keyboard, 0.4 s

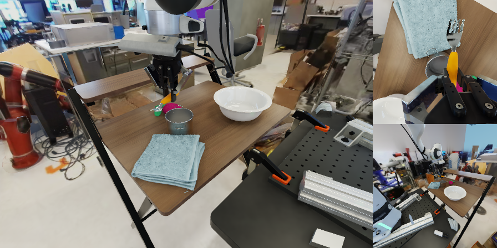R -55 239 481, -2 100 0, -91 -2 40, 21. Camera 383, -2 57 82, 100 3 0

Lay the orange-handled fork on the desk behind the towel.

> a46 f6 w9 x21
